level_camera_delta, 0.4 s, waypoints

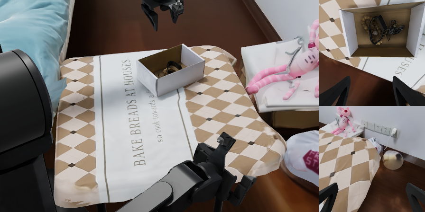R 173 694 598, 71 39 58, 63 -1 -77, 99. L 15 587 1082, 11 99 6, -86 13 -49, 63. Camera 764, 0 65 76, 100 0 0

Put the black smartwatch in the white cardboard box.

R500500500500500500499 L496493509501498499501
